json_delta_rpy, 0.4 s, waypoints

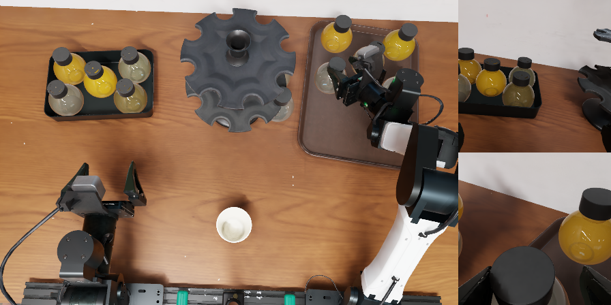R 550 -244 98, 83 49 -26, 51 -86 -2, 60. L 243 252 193, 100 1 -8, 2 -99 16, 93. Camera 37 26 905, 33 0 -94, 3 -100 2

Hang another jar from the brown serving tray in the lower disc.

{"right": {"position": {"x": 2.4, "y": 7.9, "z": 4.1}, "rotation": {"roll": -0.3, "pitch": -1.7, "yaw": 1.4}}, "left": {"position": {"x": 0.0, "y": 0.0, "z": 0.2}}}
